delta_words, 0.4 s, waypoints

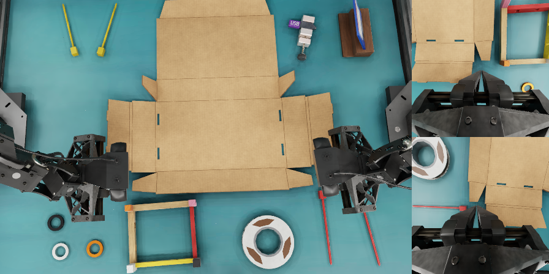R 225 728 80, -39 92 -4, -11 0 99, 0. L -180 732 68, 37 93 2, 4 1 -100, 0. Camera 766, 0 98 21, 100 0 0

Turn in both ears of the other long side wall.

R left 16 down 9 near 7 ccw 6 L right 31 down 9 near 9 tipright 1
